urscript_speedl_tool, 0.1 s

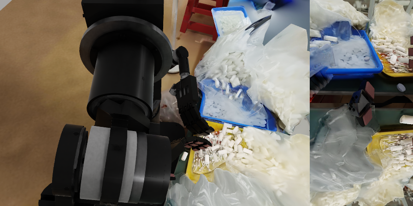R 112 1087 407, 12 95 30, 98 -17 15, 117, tips -37 85 167, 65 209 226, 64 238 202, 66 258 170. L 217 1097 727, -13 93 -34, -65 18 74, 117, tips -34 -91 164, 51 -215 210, 48 -244 187, 48 -262 153. Base. Camera 1154, 0 82 58, 100 0 0

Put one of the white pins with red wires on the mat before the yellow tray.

speedl(in_tool([-0.014, -0.009, 0.051, 0.00, 0.00, 0.00]), a=5) # right
rq_move(0) # right
set_thumb([0.000, 0.000, 0.000]) # right
set_index([0.000, 0.000, 0.000]) # right
set_middle([0.000, 0.000, 0.000]) # right
set_ring([0.000, 0.000, 0.000]) # right
speedl(in_tool([-0.017, 0.011, 0.048, 0.00, 0.00, 0.00]), a=5) # left
rq_move(10) # left
set_thumb([0.000, 0.000, 0.000]) # left
set_index([0.000, 0.000, 0.000]) # left
set_middle([0.000, 0.000, 0.000]) # left
set_ring([0.000, 0.000, 0.000]) # left
set_base([0.000, 0.000, 0.00])
